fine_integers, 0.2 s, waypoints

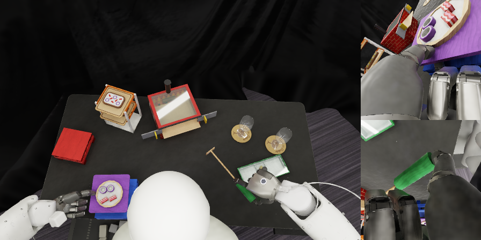R 300 -257 145, 12 7 -99, -76 -63 -14, 79, tips -59 -53 202, -60 -148 199, -28 -76 99, -8 -78 93, 10 -84 81. L 278 333 107, 31 -95 -7, -2 7 -100, 4, tips -38 93 193, -37 104 193, -19 77 101, 2 79 94, 20 86 84. Camera 63 -15 1165, 46 2 -89, 4 -100 -1
29972,-25711,14461,-27370,12914,-1184,7935,-5930,-5292,20217,-5953,-14786,19873,-2778,-7607,9915,-772,-7800,9255,1012,-8435,8140,27789,33271,10734,-3404,21244,-19821,374,-3762,9261,19300,-3707,10388,19290,-1856,7733,10078,155,7926,9425,1958,8562,8356

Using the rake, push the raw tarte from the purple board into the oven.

29967,-25711,14456,-27386,12922,-1181,3640,-5954,-5248,20211,-5941,-14761,19878,-2778,-7607,9915,-776,-7806,9249,1012,-8436,8139,29631,29469,12822,-3638,21155,-19603,0,-3802,9182,19340,-3732,10463,19333,-1856,7732,10079,154,7927,9425,1958,8563,8356
